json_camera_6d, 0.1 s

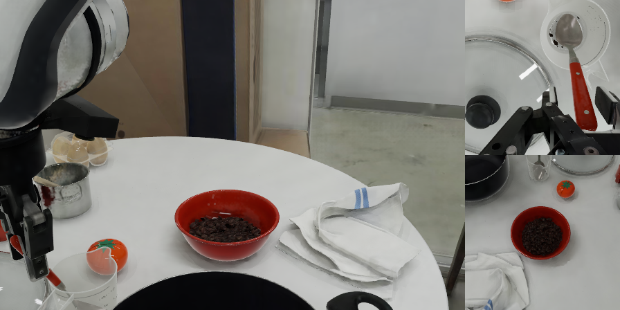R -228 117 585, 1 89 46, 65 34 -68, 42. Camera 485, 0 -91 -42
{"arm": {"position": [-0.228, 0.117, 0.585], "rotation": [0.757, -0.306, 0.577, 0.653, 0.342, -0.676], "gripper": 0.042}}

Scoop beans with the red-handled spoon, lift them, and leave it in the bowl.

{"arm": {"position": [-0.226, 0.117, 0.583], "rotation": [0.753, -0.308, 0.582, 0.658, 0.339, -0.672], "gripper": 0.002}}
